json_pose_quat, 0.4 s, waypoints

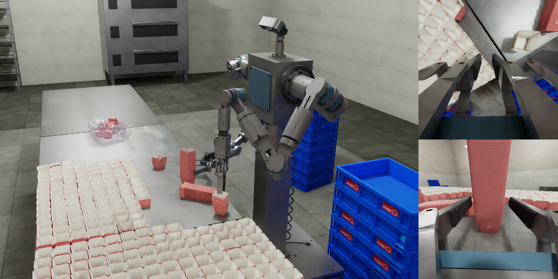R 406 -92 74, 90 43 -1, 43 -90 -1, 79. L 400 317 169, 7 10 -99, -61 -78 -12, 23. Camera 947 1675 906, -32 -88 -34, -94 34 0
{"right": {"position": [0.406, -0.092, 0.074], "rotation": [0.157, -0.693, -0.155, -0.687], "gripper": 0.079}, "left": {"position": [0.400, 0.317, 0.169], "rotation": [0.060, -0.944, 0.323, -0.018], "gripper": 0.023}}

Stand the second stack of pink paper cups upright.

{"right": {"position": [0.376, -0.106, 0.090], "rotation": [0.157, -0.693, -0.155, -0.686], "gripper": 0.080}, "left": {"gripper": 0.024}}
